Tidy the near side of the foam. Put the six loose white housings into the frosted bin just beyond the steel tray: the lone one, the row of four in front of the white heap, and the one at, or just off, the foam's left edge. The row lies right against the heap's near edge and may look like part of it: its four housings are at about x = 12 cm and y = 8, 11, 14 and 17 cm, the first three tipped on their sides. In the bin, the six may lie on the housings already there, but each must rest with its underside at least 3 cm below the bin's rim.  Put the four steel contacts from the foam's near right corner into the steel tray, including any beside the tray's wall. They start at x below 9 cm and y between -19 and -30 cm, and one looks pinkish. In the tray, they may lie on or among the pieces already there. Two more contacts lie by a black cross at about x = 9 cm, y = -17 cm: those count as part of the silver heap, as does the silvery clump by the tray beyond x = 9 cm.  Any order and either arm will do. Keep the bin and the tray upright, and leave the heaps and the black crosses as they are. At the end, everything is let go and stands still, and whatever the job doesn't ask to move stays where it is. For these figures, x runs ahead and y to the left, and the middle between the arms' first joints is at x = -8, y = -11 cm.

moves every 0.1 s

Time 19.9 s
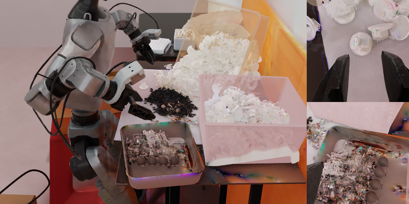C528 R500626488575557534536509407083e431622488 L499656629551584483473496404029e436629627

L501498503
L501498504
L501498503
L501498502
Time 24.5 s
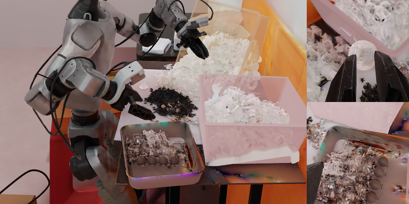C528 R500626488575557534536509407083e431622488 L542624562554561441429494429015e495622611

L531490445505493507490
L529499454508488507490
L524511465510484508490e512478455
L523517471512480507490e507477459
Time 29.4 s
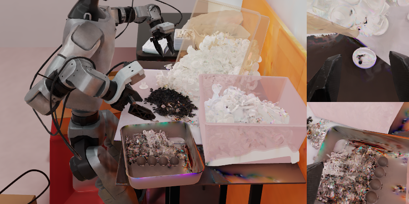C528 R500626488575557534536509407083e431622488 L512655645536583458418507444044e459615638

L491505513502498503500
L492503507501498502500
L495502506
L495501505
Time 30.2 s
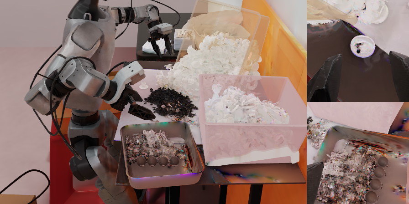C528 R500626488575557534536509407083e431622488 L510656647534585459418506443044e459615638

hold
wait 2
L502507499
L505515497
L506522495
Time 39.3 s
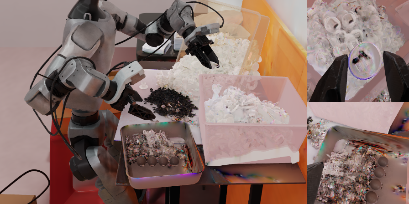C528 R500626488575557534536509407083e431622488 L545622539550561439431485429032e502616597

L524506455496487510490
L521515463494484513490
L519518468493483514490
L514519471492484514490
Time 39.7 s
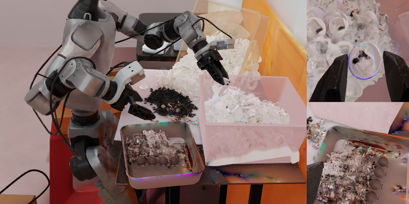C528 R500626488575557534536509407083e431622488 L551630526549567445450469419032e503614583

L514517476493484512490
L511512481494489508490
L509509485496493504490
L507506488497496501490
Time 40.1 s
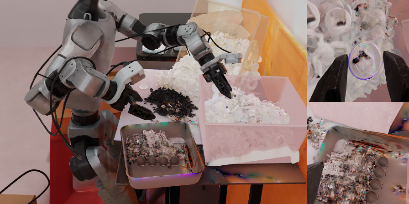C528 R500626488575557534536509407083e431622488 L555638522547571448467459415032e502612577

L505506488498498499490
L503506487
L504505489499501496490
L503498489499502496490
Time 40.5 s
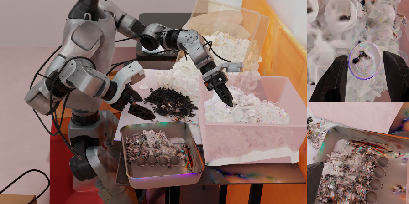C528 R500626488575557534536509407082e431622488 L556643521547571448470457415032e501611575

L502493491500502496490
L500492493501502496514
L499492493501501496512
L499491493500501496510
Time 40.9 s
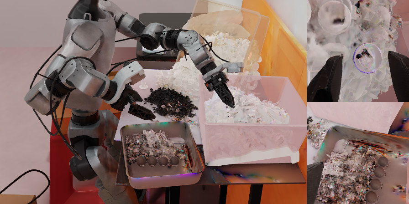C528 R500626488575557534536509407083e431622488 L556643519548570447468457415042e501611574

L500493495501501497500
L500494495
L500495496
L500495496
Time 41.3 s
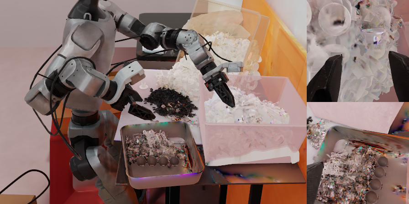C528 R500626488575557534536509407083e431622488 L556643519549570448468459415042e501610574

L500496497
L500497498
hold
hold
L497488502
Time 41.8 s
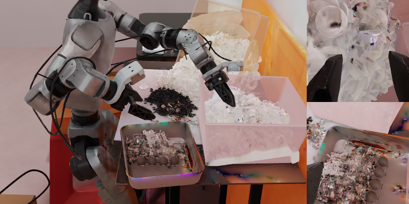C528 R500626488575557534536509407082e431622488 L557642519549570447467459415042e501610573

L495476504
L489463515500507492500
L484457524502513486500
L477455534503520478500
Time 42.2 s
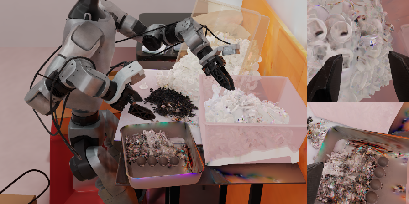C528 R500626488575557534536509407082e431622488 L554630526553565445455467417042e502615583

L471458538504523475500
L464476550503519480496
L458490556502515486500
L455502561500510492493
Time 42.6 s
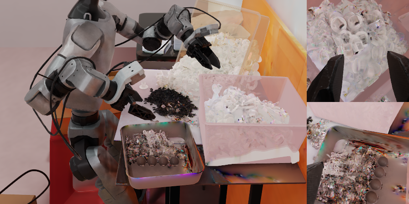C528 R500626488575557534536509407082e431622488 L543624546556556438435483426038e498622602

L457506564499507494495
L457510563499504497493
L460512565500501498495e441507560
L462516565501496500495e432500555
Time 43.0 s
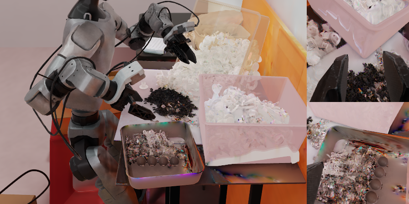C528 R500626488575557534536509407082e431622488 L527631570554557437432485428030e480629622

L465517564502492500500
L472517561504485501500
L476522563509479504500
L477526563511475507500e441488510
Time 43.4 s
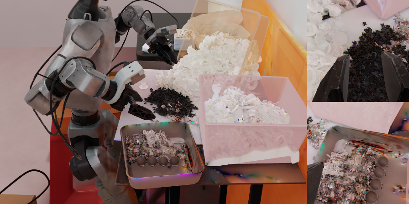C528 R500626488575557534536509407082e431622488 L515641589558564450446484417029e456628631

L475530564513474509500e443485505
L476527564512474508500
L476526565512474508500
L477524561512477508500
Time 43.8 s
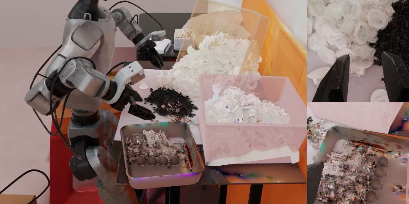C528 R500626488575557534536509407082e431622488 L505652608560576476473491404029e439625631

L478521555511480508500
L483515542509486506500e479487497
L486512533506489505500e484487499
L491507521504493503500
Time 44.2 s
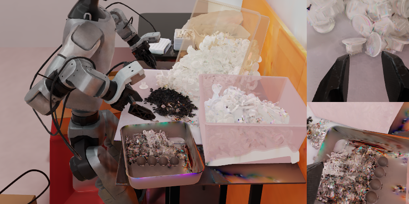C528 R500626488575557534536509407082e431622488 L501656619559580490488497401029e432623629

L494504514503495502500
L495503510502497502500
L494503509502497503500
L494503509502497503500
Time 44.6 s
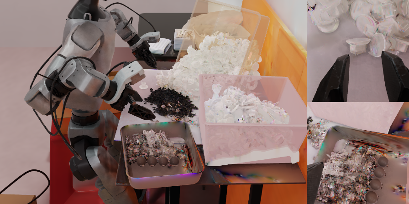C528 R500626488575557534536509407082e431622488 L501656620559580492489498401029e432622629

L493504509502497503500
L495503507
L498501504
L500500503
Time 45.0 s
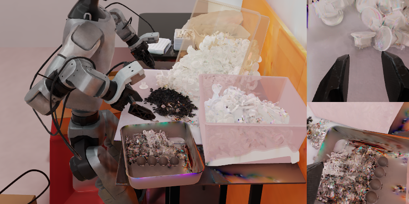C528 R500626488575557534536509407082e431622488 L499657621557582493491498400029e431622629

L500500502
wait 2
L504507500
L509513500
L512520498
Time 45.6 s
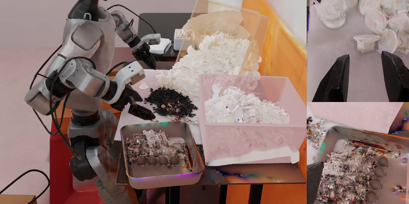C528 R500626488575557534536509407082e431622488 L501659622558581494492499400029e432623629

L512522497
L509520497
L507517496
L504510497
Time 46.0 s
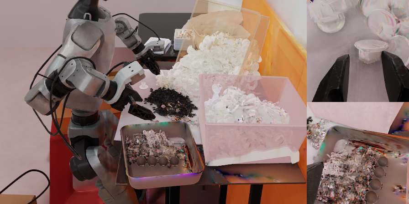C528 R500626488575557534536509407082e431622488 L505665622557582495492500400029e435626629

L502505497
L500502497499501500471
L501500496499501500471
L500501497499501500482
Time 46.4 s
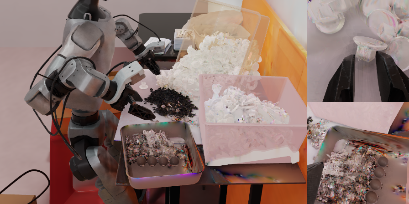C528 R500626488575557534536509407082e431622488 L505666622557582495492500400017e436626629

L500501496499501500483
L500501497499501500483
hold
hold
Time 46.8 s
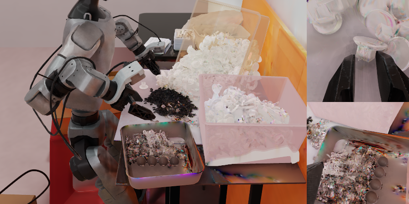C528 R500626488575557534536509407082e431622488 L505666621557582494491499400017e436626629

hold
hold
L498488499
L496476500
L503464490498506497490
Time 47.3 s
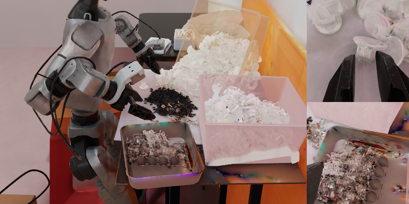C528 R500626488575557534536509407082e431622488 L504662621557582493490499401017e437625630

L509461482496512495490
L521463467494521491490
L528467456491527489490
L533468449491529488490
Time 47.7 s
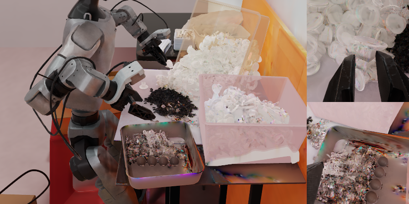C528 R500626488575557534536509407082e431622488 L512649609561574472464494407017e444622634

L533470448491528490490
L533470445492525491490
L532472444492523493490
L531476439493518497490
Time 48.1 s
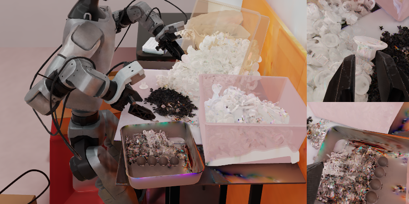C528 R500626488575557534536509407082e431622488 L525636590558561447436495424017e463621634

L531480438495513499490
L533483437497507501490
L533488438499504504490
L535487438500500505490
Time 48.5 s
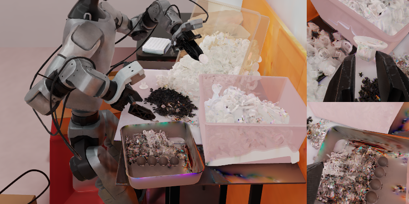C528 R500626488575557534536509407082e431622488 L538627566554556437427493432017e488620622

L538486440501497504490
L538486440501496504490
L540487444501494503490
L538494452499490502490
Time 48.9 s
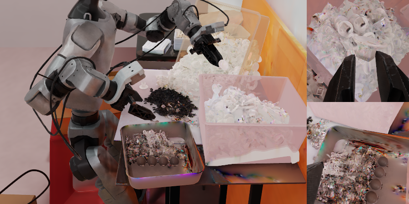C528 R500626488575557534536509407082e431622488 L549623545551559438428489431017e502614603

L534501460498486502490
L527510465496483503490
L524513469495481503490
L520515475494481502490
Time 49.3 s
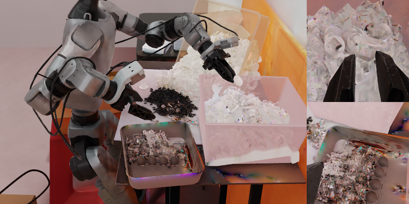C528 R500626488575557534536509407082e431622488 L558630529558561446445481419017e503614586

L519514480495482501490
L516510487496487499490
L513508491497491499490
L510503492498495497490
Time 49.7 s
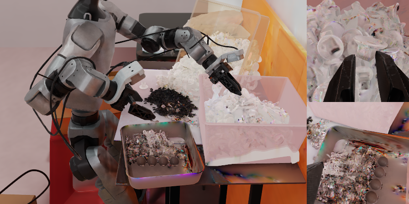C528 R500626488575557534536509407082e431622488 L562637526564561454459476412017e501615579

L508505491499497497490
L507502491499500496490
L507502493500500496490
L505496494500501496490
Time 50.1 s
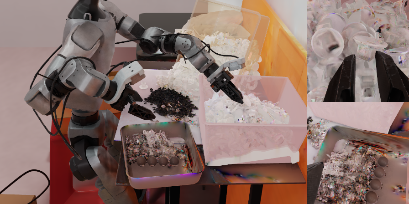C528 R500626488575557534536509407082e431622488 L564643525564562455462475411017e500615576

L504491495501501496490
L502487493500502496514
L502487494500501496513
L502487494500501496510
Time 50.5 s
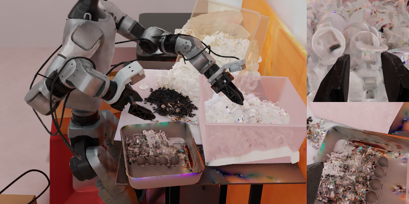C528 R500626488575557534536509407082e431622488 L564643525565561455462475411028e500614575

L502487494500501496500
L501490495500501497500
L501495497
L500497499
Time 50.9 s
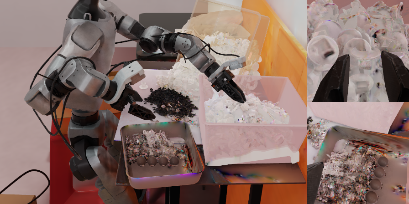C528 R500626488575557534536509407082e431622488 L564641523566560454460476411028e500613575

L501498500
hold
hold
hold
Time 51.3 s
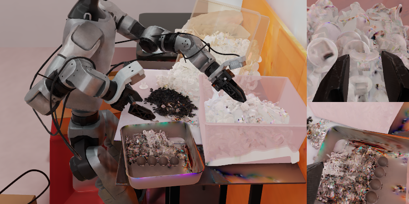C528 R500626488575557534536509407082e431622488 L564640523566559454460476411028e500613575

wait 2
L496488503500501500500
L493476505500502499500
L487462514502512495500
L481457522503521492500
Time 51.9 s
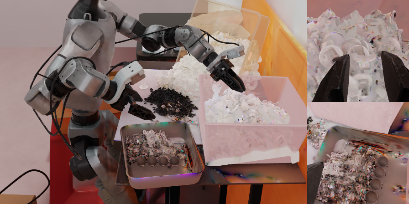C528 R500626488575557534536509407082e431622488 L563631528566557452453481414028e502614582

L475461537505528488500
L464467538506533488500
L453484545505527491500
L446498550503520494500
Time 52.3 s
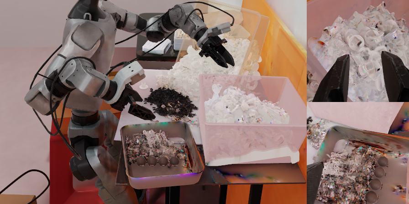C528 R500626488575557534536509407082e431622488 L553624546557555438428496431028e500615604

L441506552499513497495
L445505556498508497495
L445507553497505498494
L449508556498502498500
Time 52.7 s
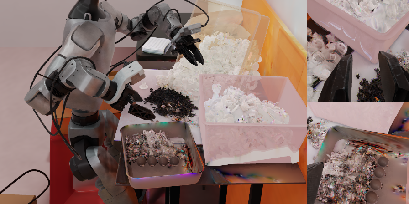C528 R500626488575557534536509407082e431622488 L535630565551556435423497437023e486621624

L451511552500498500500
L456513554503493500500e424498527
L462518550506486503500e433499513
L469522550510479504500
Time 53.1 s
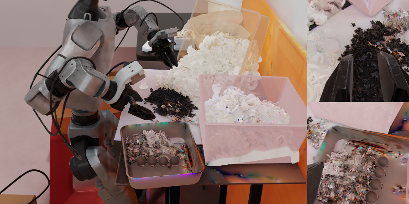C528 R500626488575557534536509407082e431622488 L515641585551564442430492429021e456622635

L470527550513477507500
L467533551513476511500
L470529547512479510500
L474525544512481508500
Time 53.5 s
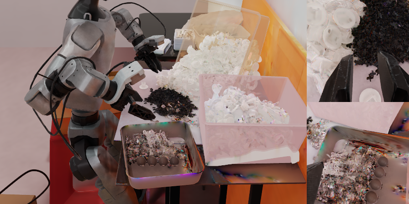C528 R500626488575557534536509407082e431622488 L503653599553577464450494413021e440621633

L481518534509486506500
L486513526507490505500e482486498
L492507517505494503500e490487501
L496503511503497501500
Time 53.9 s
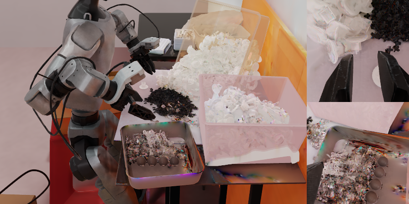C528 R500626488575557534536509407082e431622488 L499656606553581475459499409021e434618632

L498501506
L497502506
L497503506501498502500
L496503506501498502500
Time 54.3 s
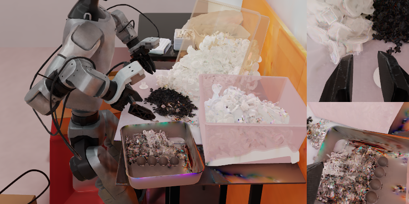C528 R500626488575557534536509407082e431622488 L499657606553581476460499408021e434618632

L497502505
L498501503
hold
hold
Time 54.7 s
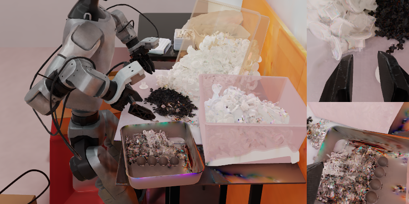C528 R500626488575557534536509407082e431622488 L498657607553581477461499408021e433618632

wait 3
L504507499
L509513498
L511520496
L509523495
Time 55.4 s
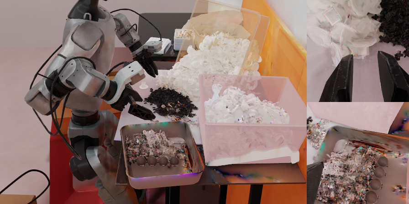C528 R500626488575557534536509407082e431622488 L501661607554581477461499408021e436620632

L507520495
L505517495
L502511496
L501505497e503499502
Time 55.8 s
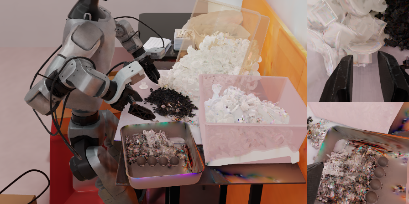C528 R500626488575557534536509407082e431622488 L503666606553582477461499408021e438623632

L500501497499500500479e502497502
L500500497499500500478
L499500495498500501488
L499500496499500501488
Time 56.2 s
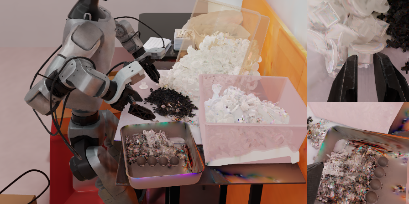C528 R500626488575557534536509407082e431622488 L504666606553582478461500408012e439622632

L499501497499501501488
L499500498
hold
hold
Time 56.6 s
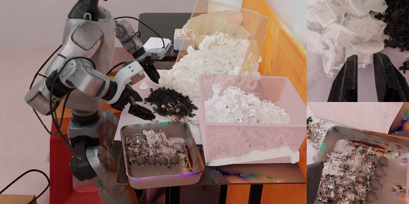C528 R500626488575557534536509407082e431622488 L504666606553582477461499408012e439622633

hold
L499489500
L497477501
L504465495497504497490
L513459489495508495490
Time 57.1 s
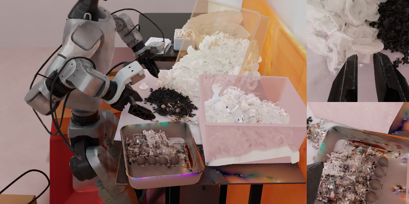C528 R500626488575557534536509407082e431622488 L504658605553581474458499409012e441619634

L527459477491514491490
L536461468488518489490
L542463464487518489490
L542465461488517492490
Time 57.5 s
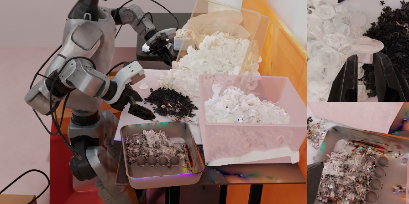C528 R500626488575557534536509407082e431622488 L518643594557567453438497421012e455618636

L542468457490514494490
L542472454492510497490
L541481451496506501490
L542483450499503503490
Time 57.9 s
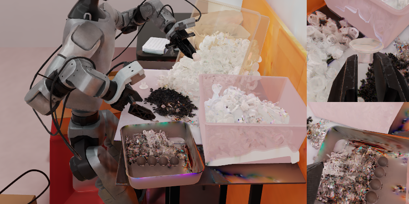C528 R500626488575557534536509407082e431622488 L534629575554557438427496432012e478617630

L543486449502500503490
L544487450503498504490
L544487451504496502490
L547486453505494500490
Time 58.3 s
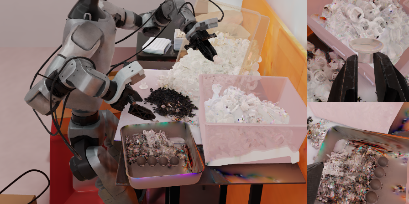C528 R500626488575557534536509407082e431622488 L548623554551559438426494433012e498613612

L542495459508492498490
L538502465509490497490
L531511470511489495490
L527516474513487494490
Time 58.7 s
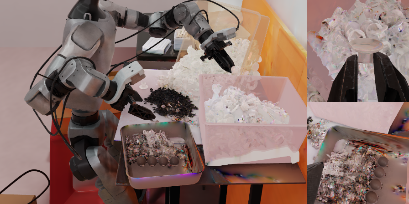C528 R500626488575557534536509407082e431622488 L558627539557565449432502427012e505608595

L522517478512488493490
L518514481510491493490
L517510491508493493490
L513506492506496494490
